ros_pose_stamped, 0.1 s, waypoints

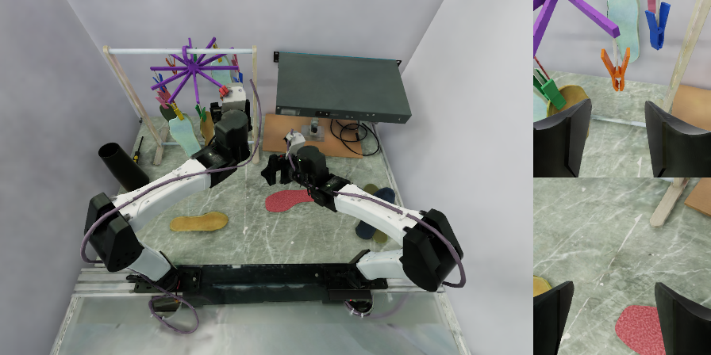R 322 -39 184, 70 59 -39, 53 -81 -26, 76. L 414 97 349, 98 19 -2, 19 -98 -2, 49. Camera -123 6 856, 52 -3 -85, -2 -100 2
right_pose: {position: {x: 0.3221, y: -0.0387, z: 0.1844}, orientation: {x: -0.818, y: -0.167, z: -0.484, w: 0.261}}
right_gripper: {position: 0.0755}
left_pose: {position: {x: 0.4143, y: 0.0974, z: 0.3485}, orientation: {x: -0.712, y: -0.062, z: -0.696, w: 0.076}}
left_gripper: {position: 0.0494}

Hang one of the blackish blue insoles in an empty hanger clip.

right_pose: {position: {x: 0.3138, y: -0.0829, z: 0.1690}, orientation: {x: -0.862, y: -0.098, z: -0.438, w: 0.235}}
right_gripper: {position: 0.0758}
left_pose: {position: {x: 0.4130, y: 0.0980, z: 0.3541}, orientation: {x: -0.708, y: -0.066, z: -0.700, w: 0.070}}
left_gripper: {position: 0.0499}
